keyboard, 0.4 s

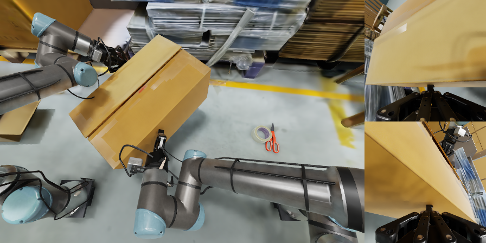R -91 515 185, -3 39 92, 33 -86 38, 0. L -259 489 520, 68 72 15, -53 63 -57, 0. Camera 854, -1 91 41, 100 1 0

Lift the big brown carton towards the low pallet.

R> a10 w4 q2 L> a24 r1 s3 q2
